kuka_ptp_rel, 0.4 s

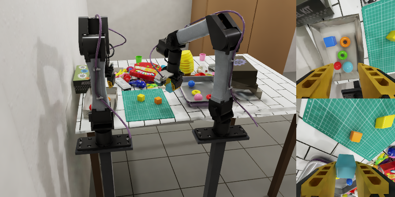R joints 29 94 68 -57 1 -100, 277 -82 91, 11 5 -99, 77 62 12, 34. L joints 0 89 67 -58 0 14, 303 233 108, 16 1 -99, -24 -97 -4, 50. Camera -756 165 603, 87 -12 -48, -13 -99 0

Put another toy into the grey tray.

R: PTP_REL {A1 -18.22, A2 9.88, A3 12.16, A4 -6.94, A5 0.04, A6 0.45}
R: GRIP(0.0)
L: PTP_REL {A1 -13.45, A2 10.64, A3 13.22, A4 -8.91, A5 0.08, A6 -0.87}
